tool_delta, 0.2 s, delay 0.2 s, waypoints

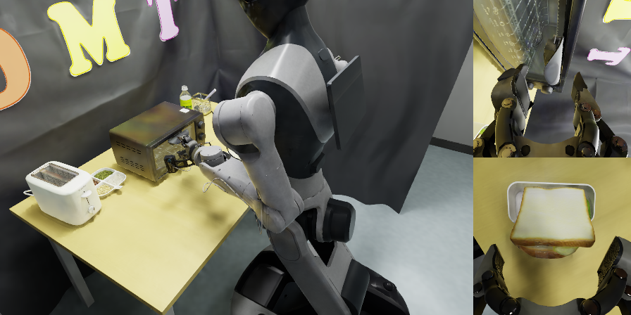R 16 757 1119, -54 81 -23, -55 -14 82, 121. L -226 695 1072, -59 20 79, -18 -98 11, 50. Camera 872, 0 58 81, 100 0 0

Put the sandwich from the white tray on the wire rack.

R502499539500501502500 L501500500500500500499
